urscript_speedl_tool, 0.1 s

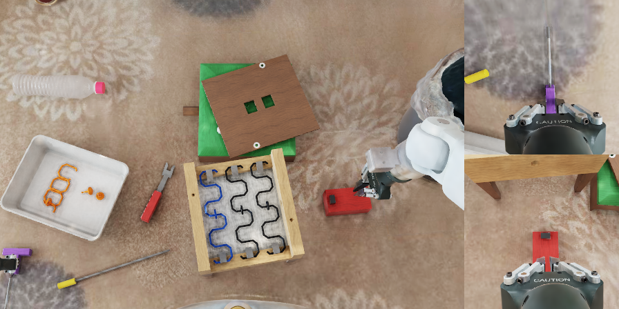R 286 1142 322, -25 97 -2, -9 0 100, 10. L -511 1221 174, 0 98 18, -100 0 0, 16. Camera 1238, 0 94 34, 100 0 0

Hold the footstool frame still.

speedl(in_tool([0.000, 0.000, 0.000, 0.00, 0.00, 0.00]), a=5) # right
rq_move(230) # right
speedl(in_tool([0.000, 0.000, 0.000, 0.00, 0.00, 0.00]), a=5) # left
rq_move(155) # left
